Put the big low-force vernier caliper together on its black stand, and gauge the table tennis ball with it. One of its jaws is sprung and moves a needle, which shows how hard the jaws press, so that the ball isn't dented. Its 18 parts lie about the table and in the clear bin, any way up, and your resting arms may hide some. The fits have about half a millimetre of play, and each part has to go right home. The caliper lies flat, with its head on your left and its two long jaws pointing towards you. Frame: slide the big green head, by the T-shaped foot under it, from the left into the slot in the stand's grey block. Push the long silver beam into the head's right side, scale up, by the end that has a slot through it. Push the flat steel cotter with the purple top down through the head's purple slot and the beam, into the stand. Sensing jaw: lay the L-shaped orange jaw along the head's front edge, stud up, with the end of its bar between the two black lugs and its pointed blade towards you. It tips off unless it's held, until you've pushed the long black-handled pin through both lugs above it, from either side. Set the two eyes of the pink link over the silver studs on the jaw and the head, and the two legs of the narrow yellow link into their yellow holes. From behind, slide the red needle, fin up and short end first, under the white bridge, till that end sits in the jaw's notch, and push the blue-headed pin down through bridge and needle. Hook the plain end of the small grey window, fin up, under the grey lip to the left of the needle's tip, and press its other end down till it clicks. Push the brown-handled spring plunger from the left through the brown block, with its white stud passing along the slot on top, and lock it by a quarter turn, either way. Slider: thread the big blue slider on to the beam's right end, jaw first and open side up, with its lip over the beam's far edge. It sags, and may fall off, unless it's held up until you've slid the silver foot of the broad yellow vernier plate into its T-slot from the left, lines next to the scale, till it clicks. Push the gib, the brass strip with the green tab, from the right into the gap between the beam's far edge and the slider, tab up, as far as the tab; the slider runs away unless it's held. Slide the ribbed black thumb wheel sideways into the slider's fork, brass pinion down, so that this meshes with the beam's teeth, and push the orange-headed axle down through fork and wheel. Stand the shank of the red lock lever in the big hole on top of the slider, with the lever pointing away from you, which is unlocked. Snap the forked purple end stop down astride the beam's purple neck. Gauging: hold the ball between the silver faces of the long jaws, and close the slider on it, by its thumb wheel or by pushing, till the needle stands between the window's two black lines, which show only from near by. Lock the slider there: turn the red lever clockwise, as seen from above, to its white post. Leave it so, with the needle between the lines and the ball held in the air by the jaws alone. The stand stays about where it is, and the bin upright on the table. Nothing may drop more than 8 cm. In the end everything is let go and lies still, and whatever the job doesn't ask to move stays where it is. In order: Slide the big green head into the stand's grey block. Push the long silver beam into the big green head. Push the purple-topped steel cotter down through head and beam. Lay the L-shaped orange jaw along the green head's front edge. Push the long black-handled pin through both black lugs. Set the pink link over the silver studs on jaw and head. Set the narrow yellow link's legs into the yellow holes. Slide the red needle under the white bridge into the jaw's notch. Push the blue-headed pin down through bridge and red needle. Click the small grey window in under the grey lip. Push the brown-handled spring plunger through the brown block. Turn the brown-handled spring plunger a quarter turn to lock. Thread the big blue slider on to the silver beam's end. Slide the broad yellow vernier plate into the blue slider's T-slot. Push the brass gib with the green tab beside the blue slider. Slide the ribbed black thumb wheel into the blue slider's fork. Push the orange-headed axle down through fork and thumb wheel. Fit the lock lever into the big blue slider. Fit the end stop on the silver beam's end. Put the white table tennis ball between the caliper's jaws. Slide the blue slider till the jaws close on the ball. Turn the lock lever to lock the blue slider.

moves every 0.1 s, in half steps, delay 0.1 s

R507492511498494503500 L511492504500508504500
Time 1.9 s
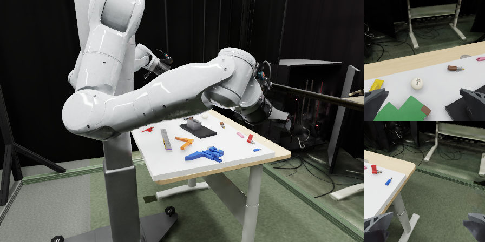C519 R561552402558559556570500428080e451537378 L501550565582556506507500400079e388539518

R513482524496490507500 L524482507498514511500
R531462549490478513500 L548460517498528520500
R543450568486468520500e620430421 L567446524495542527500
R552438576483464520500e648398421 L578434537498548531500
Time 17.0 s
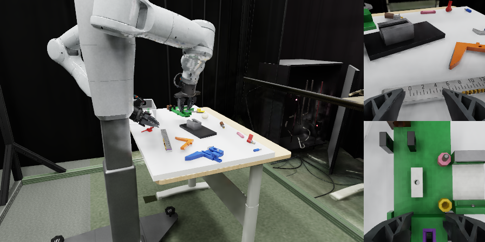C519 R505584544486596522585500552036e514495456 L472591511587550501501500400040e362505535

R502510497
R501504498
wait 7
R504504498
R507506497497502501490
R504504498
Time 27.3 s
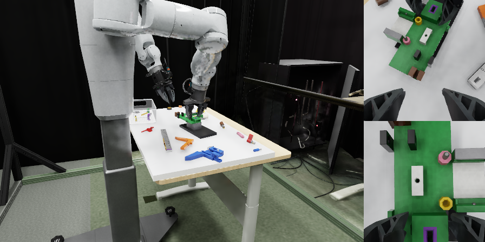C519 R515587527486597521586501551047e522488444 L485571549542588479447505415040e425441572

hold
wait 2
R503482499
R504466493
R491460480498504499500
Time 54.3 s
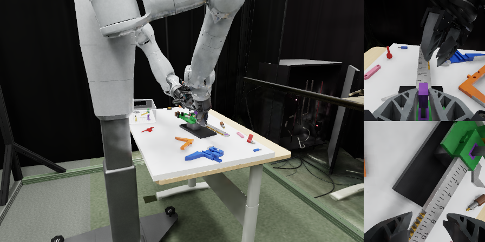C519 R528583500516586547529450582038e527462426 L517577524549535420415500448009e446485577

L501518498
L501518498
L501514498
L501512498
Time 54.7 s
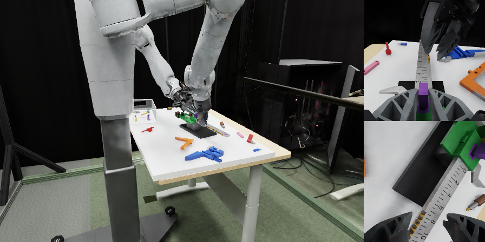C519 R528583500516586547529450582038e527462426 L517581524549535420415500448009e445489577

L501508498e487518502
L501506498e483518501
hold
hold
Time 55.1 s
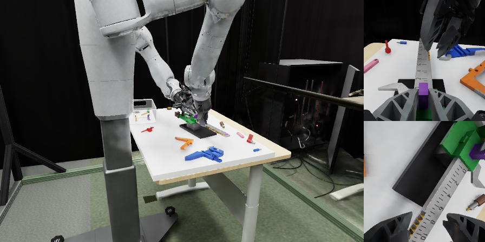C519 R528583500516586547529450582038e527462426 L517582524549534420415500448009e443491577

hold
hold
L500500500500500500514
hold
L500500500500500500511
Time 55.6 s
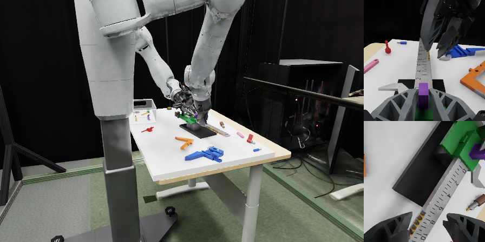C519 R528583500516586547529450582038e527462426 L517582524549534420415500448016e443491577

hold
hold
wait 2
R504496486497500501500 L500486500
R509492470493500503500 L500474500
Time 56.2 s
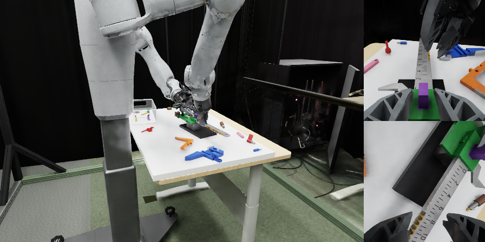C519 R528583499516587547529451582038e527460424 L517581524549535420415500448022e442490577

R517482440488500504500 L498470487510504499500
R527476416484500504500 L495476474519508500500e477468512
R534470397478500505500 L494486448533518499512e490462508
R536466386475500506500e483452424 L492500428545526499512
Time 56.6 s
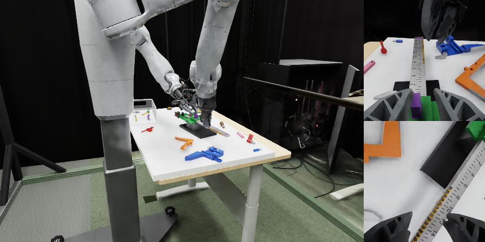C519 R531580485512592537531461587038e526454419 L515579521545545423412506452024e441485578

R537464387478500505500e480460420 L489506409551538500507
R533466394481502508500 L482514403554544504500
R529472413484502504500 L483514401550550507500
R528476430486502501500 L479518403548554510500
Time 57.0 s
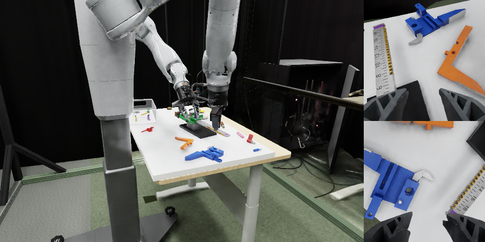C519 R537575462506597521532478592038e522446406 L512583504523574437403516482033e451477575

R516484454490500501500 L484518411542554511500
R512488472495500501500e492496474 L485516416535552512500
R507492488e498504480 L493516435527542509500
R503494502 L495516446520532510500e574492412
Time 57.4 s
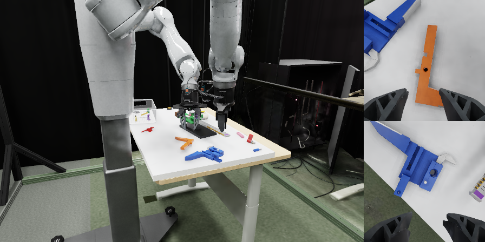C519 R540572452505599514533485593038e520443402 L508587485493591459404505527033e475472558

R500496504 L496518467512518507500e546498439
R500496504 L498518485506508501500
R500498504 L498512496
R500498504 L497506498
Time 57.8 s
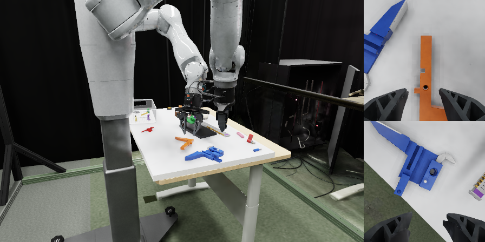C519 R540572452505599514533485593038e519443401 L507590481488593465406500534033e482472548

R500498504
R500498504
R500498504
R501498503
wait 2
L498514496
L493528491
L489538487
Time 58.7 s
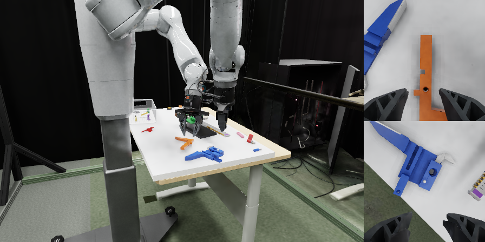C519 R540572453505599515533485593038e519443401 L507592480488593465406501535033e483474547

L490544485
L493534489
L495522492
L499510497500500500490
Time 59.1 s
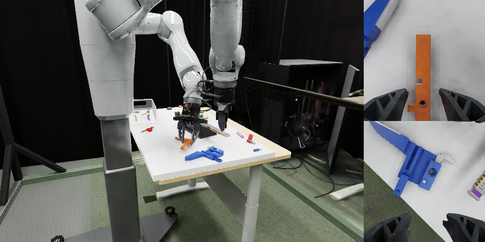C519 R540572453505599515533485593038e519443401 L505600478488593465406500535033e485479545

L498504499500500500490
L500500500500500500494
hold
hold
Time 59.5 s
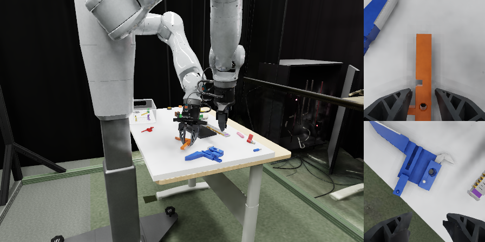C519 R540572453505599515533484593038e519443401 L505600477488593465406500535025e485480544

hold
L498500499500500500476
L500500500500500500476
L498500499500500500486
L498500499499500502485
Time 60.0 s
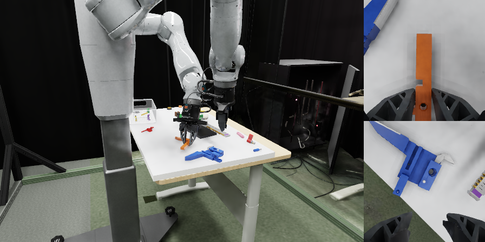C519 R540572453505599515533484593038e519443401 L505601477488593465406500535016e485480544

L498500499499500502485
hold
hold
hold
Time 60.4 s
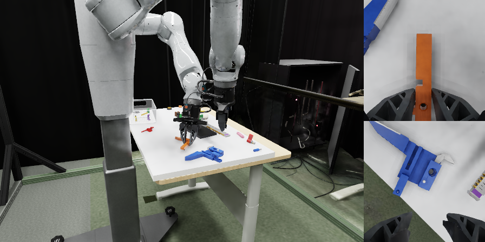C519 R540572453505599515533484593038e519443401 L505600477487593465406500535016e485480545

hold
R497500505503492502500 L500486500
R495500509508482502500 L500474500
R492500514517466503500 L505460503498510485490
R489500519525452506500 L506456506496520472490
R488500521531444502500 L501454510505538468490
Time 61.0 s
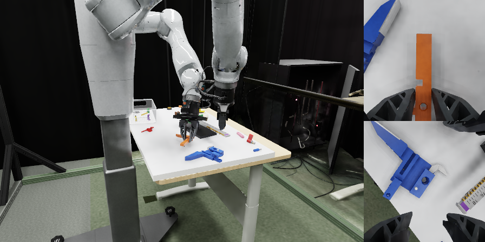C519 R538571457499597525512475596038e519444398 L506595477492593465408507539016e484475546

R484502523535440500500e503542448 L501452514515552463490
R480504521537442497500e503552444 L502450513506558464490
R482502529542444492500 L497452512491560469490
R479502527544446489500 L501454517468544467490
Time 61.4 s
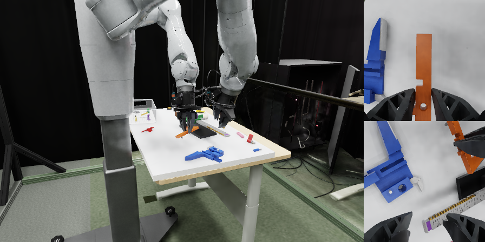C519 R535570463484587547468451581038e520452390 L506586479503595468435527571016e482464547

R480502525548448487500 L502452515449532469490e441488574
R482504526550450483500 L497456521440522471490e434514579
R482506526549452480500 L501458522439516470490
R479506527551458477500e509568496 L501460522438508472490
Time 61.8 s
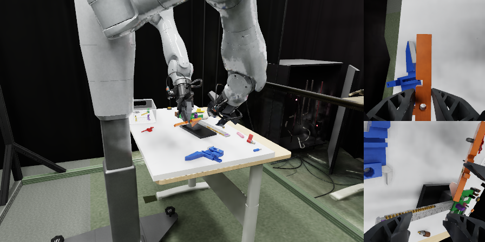C519 R531568471469566569431435532038e522464386 L506574481514568428468572562016e470465561

R479506527555460475500e509572501 L502460520436506471490
R480506525556464473500 L502464520439502470490
R480508525555468470500 L503468518442500472490
R478508529558472470500 L503472514451500477490
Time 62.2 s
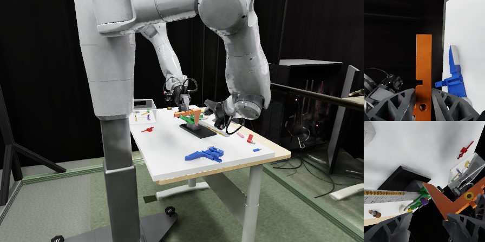C519 R528567476461544581416446489038e523476387 L506566483520529407487595527016e462478569

R478508529559476468500 L504480512462498482490
R477510526557482467500 L502486508475498487490
R477510526556486468500 L501492503484500492490
R480510521548492475500e481584512 L502494501491500495490
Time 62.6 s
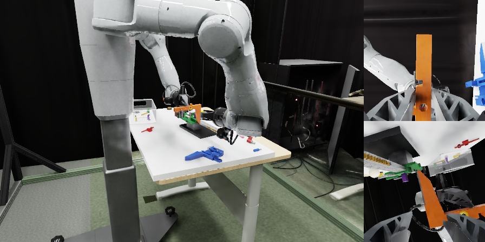C519 R524566483454514588411488455038e523492393 L506561485522501403499600501016e461490569

R484508519537496480500e476576504
R493504512526500488500 L503496499
R495504509516500493500 L503496499
R495504504507502497500 L503496499
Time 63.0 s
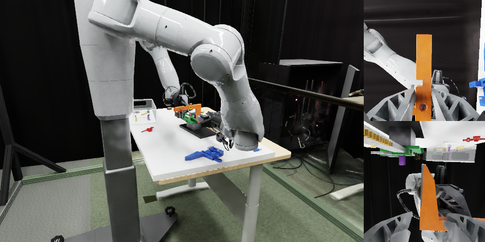C519 R522567486452501588412508452038e521503395 L506561485523500403499600500016e461491568

R496504502e491514492 L502496501
R498500499e492510493
hold
hold
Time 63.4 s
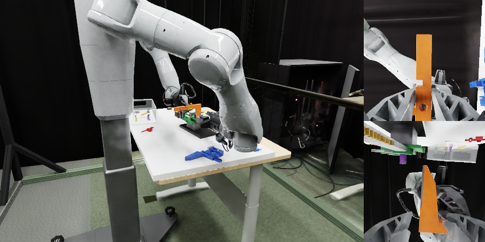C519 R521567486453501588412508453038e520505395 L506561485523500403499600500016e461491568

hold
R491502511
R486500524
R479500532500496500500
R478498536e490522501
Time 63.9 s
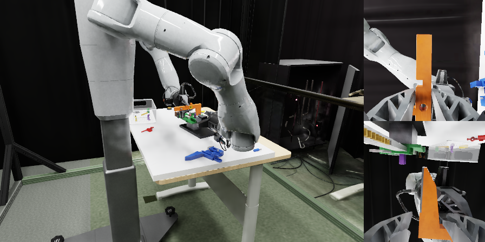C519 R519567490453501588412508453038e520506395 L506561485522500403500600500016e461491568

R482500529e485526491
R493496519
R498500508502502501492
R498500503502500501492
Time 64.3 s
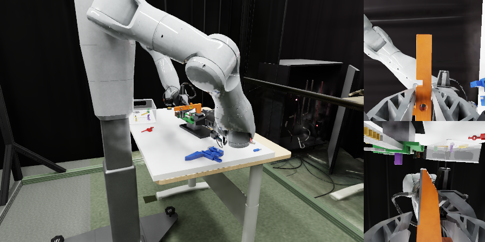C519 R517567494452501588412508452037e518508395 L506561485522500403500600500016e461491568

R497500501500500500495
hold
hold
hold
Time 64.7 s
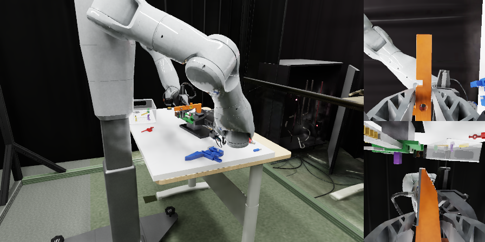C519 R517567494452500588412508452032e518508395 L506561485522500403500600500016e461491568

R500502500500500500469
R500502500500500500469
R500502500500500500478
R500500500500500500478
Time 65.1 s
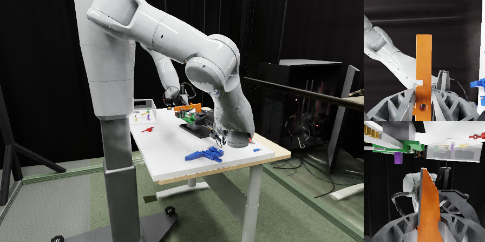C519 R517567494453500588412508453023e518508395 L506561485522500403500600500016e461491568

R500500500500500500478
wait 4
L500500500500500500514
hold
L500500500500500500512
Re492508493
Re492508493
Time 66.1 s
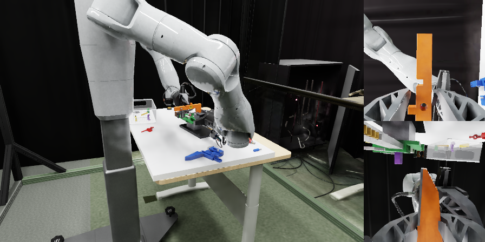C519 R517567494452501588413508452023e518508395 L506561485523500403500600500029e461491568

hold
hold
L495500516
L491500530
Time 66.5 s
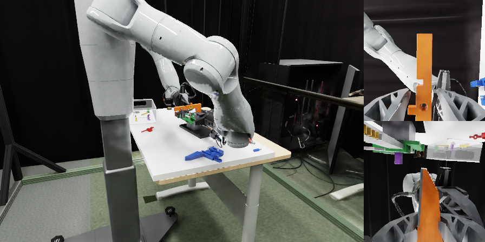C519 R517567494453500588412508453023e517509394 L506561486522499403500600499029e460490569

L494502557512500500511
Re487514490 L497500575522502499511
R500488500e486510480 L514498593545506495506
R502474501 L524500601562510493500
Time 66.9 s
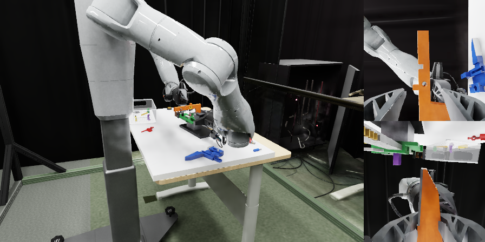C519 R517567494452501588413508452023e517510393 L505561498521512403501599512039e457483572

R499476506488502504490 L533492608569514490500
R496484511474500508490 L532496610572516492500
R491494518456504511490 L532494613571520494500
R490504524440506515490 L531496612572526497500
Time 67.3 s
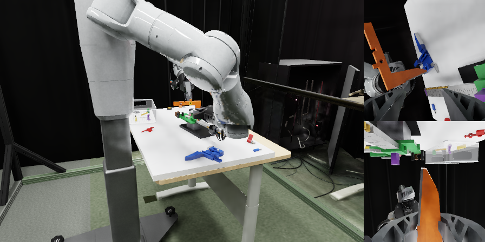C519 R516565496453512588412496454023e517505389 L511562520512557419509581558039e454463572

R485504526437510516490e510454483 L533502608568526499500
R487506529435516515490e512462496 L530504602562526502500
R484506530435522515490 L523522586551522505500
R485504533436524510490 L521536573544520505500
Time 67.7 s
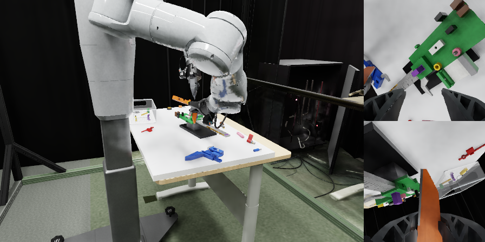C519 R514569500459549577410464475023e520497387 L517563542500588452523546586039e460451565

R480504533437528509490 L511554556532516505500
R481504535440532506490 L507560539522510506500
R478508536442534503490 L501550526515506507500
R478510536442538500490 L499534518510506503500
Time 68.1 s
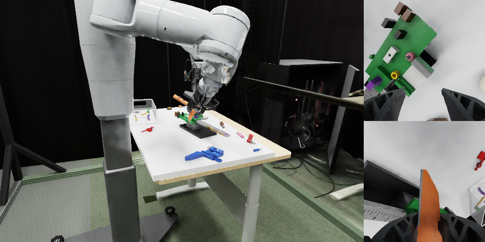C519 R512573506471579554412456519023e524494397 L520573552493596472531529591039e468454560

R478512533441542497490 L498518511506502501500
R479514532437548492490e512482647 L498508503e508500491
R480514530440548487490e502482653 Le508496491
R479516527444544485490e485490650
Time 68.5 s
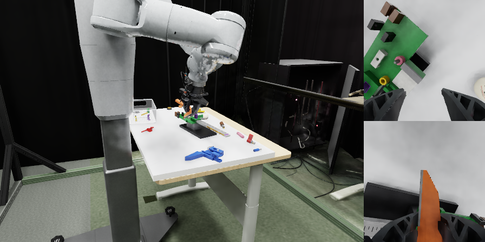C519 R509576511486596525425473560023e527493417 L520576553492597475531526591039e471456558

R485514526463530485490
R493514519475524487490
R495518509485514493490
R495522504495504497490
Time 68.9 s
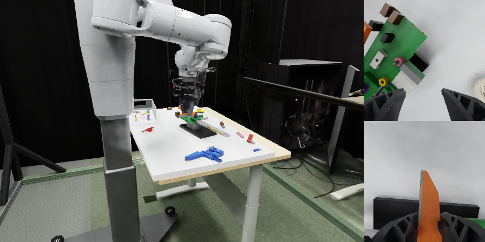C519 R506580516498600501440498580023e523493439 L519576554492597476531526591039e471455558

R499516497e498492511
R499506497e500488507
R505498499
hold
